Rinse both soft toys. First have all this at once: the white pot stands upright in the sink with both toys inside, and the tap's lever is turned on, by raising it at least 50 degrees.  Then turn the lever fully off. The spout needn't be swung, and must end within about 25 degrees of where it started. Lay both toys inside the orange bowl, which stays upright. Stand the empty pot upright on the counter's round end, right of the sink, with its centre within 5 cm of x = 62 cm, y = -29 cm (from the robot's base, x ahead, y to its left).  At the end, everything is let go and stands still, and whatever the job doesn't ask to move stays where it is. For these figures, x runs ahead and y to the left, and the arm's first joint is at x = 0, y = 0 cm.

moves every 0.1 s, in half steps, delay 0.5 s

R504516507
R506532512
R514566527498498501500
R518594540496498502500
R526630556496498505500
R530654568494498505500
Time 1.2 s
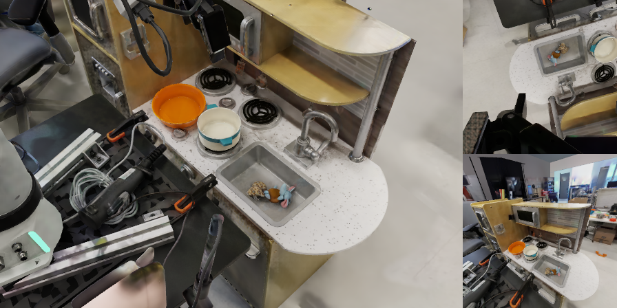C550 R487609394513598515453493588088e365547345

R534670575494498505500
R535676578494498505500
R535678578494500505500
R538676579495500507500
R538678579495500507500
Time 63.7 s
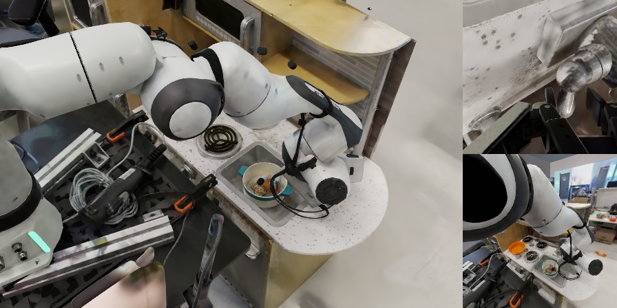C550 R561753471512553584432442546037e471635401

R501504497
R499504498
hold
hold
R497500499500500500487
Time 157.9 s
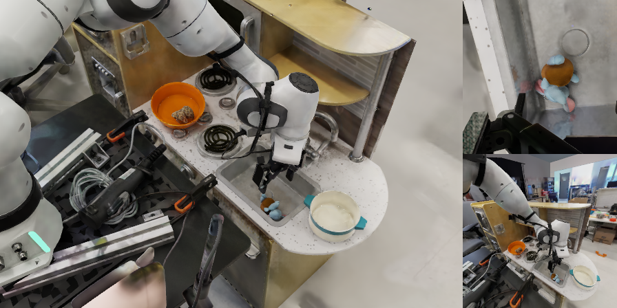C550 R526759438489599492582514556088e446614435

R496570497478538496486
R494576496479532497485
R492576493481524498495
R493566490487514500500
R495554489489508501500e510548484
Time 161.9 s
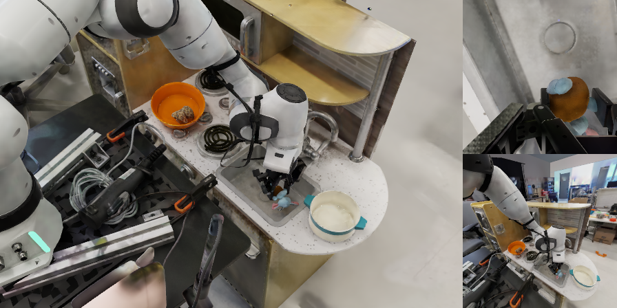C550 R528764438500600494590503544047e449615432

R389436590513416503490
R392438588512414501490
R396442587511414499490
R396444587511414499490
R394452588510416497490
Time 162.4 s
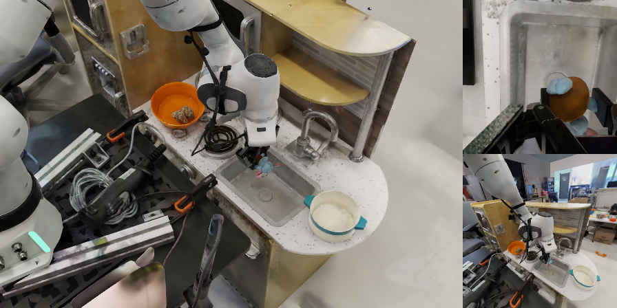C550 R512747453502600508564492577047e445592431

R392460591512420496490
R387472596513422495490
R385482601514424493490
R389490599516426492490
R394494601516428492490
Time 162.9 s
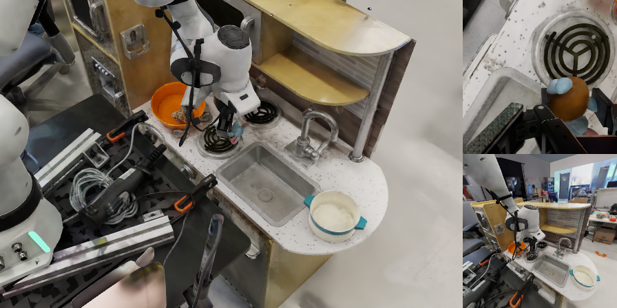C550 R491739474494599516516485598047e439583431

R413498589514438493490
R431502580512446492490
R456510558508458494490
R473516540506468495490
R493520522503480496490
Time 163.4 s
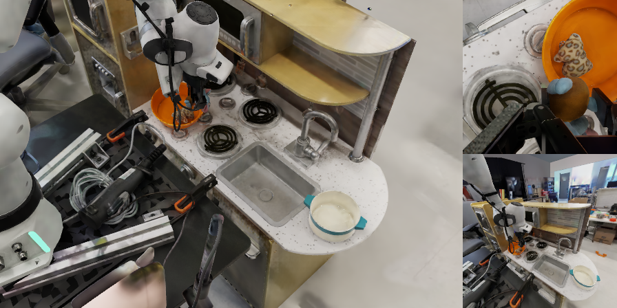C550 R467735496487597522467475591047e433580432

R506520508500488496490
R512520501498494496490
R513518498
R513518498
R513516498
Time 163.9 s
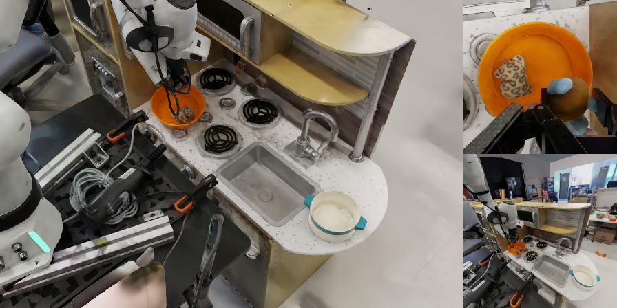C550 R453732509482595525442470576047e430580434

R510516497
R508512498
R502506499
hold
R498496501
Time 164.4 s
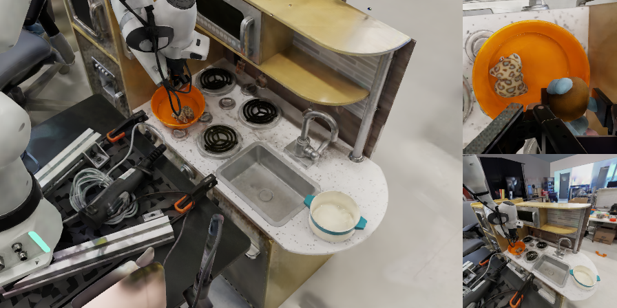C550 R453733510482595525440470574047e430581435

R497494499
R497496499
R496496497
R496496497
R499496498
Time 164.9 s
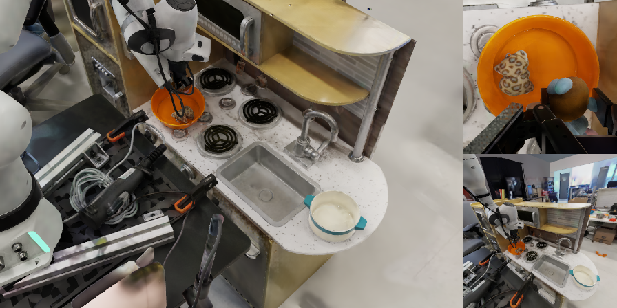C550 R454735510484596523438472574047e429583436

R499496498
R499496498
R486512503508502498490
R472530507514504497490
R464558509519504497490
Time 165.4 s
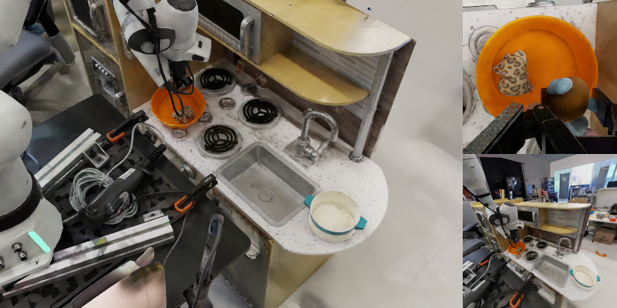C550 R454735510483596523439471574047e430584436

R464584505520506494490
R480590501513506495490
R496584502508506498490
R507568510506504499490
R512554519505504497490
R510534520507504496490
R507520519507504496490
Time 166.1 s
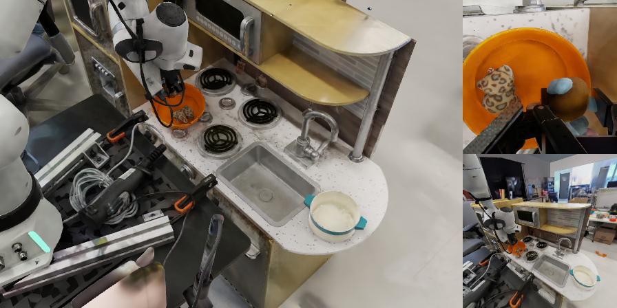C550 R448742511484594531439466572047e434588436

R506510517505504497490
R509504513505504497490
R508502512503504496514
R507502510503504496514
R506504508503502496514
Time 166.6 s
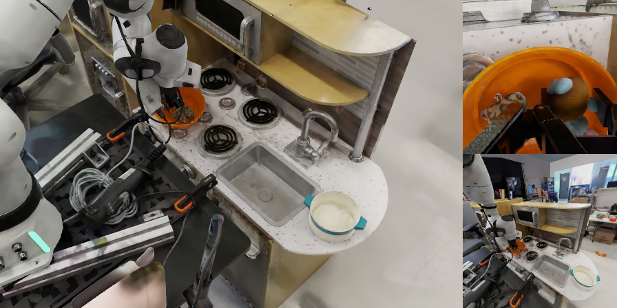C550 R447753510484593532440465572047e440599437

R503504505502502499509
R501504502
hold
hold
hold
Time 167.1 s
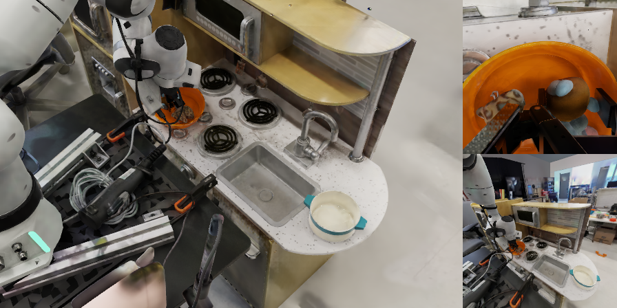C550 R448753511485593534440464572056e441600437

hold
hold
hold
hold
R502484495
